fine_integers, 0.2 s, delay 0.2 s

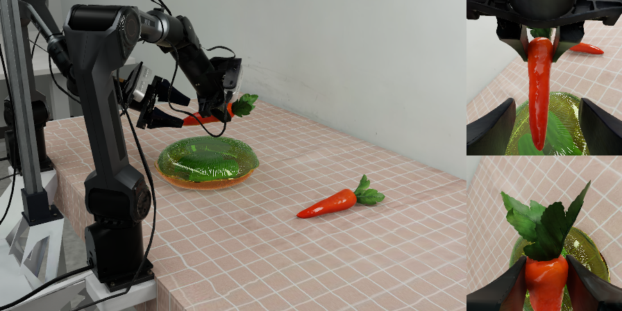R 326 -119 195, 58 11 -81, -60 -62 -51, 35. L 247 -55 188, 80 -49 -35, -61 -64 -48, 61. Camera -303 -1120 543, 51 78 -36, 84 -54 0
32582,-11949,19454,-24386,11240,-7121,3452,24733,-5545,18832,21994,-13365,17822,6050

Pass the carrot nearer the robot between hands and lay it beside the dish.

32183,-12701,18976,-24714,11403,-7153,0,25884,-6056,18792,22042,-13475,17948,5034
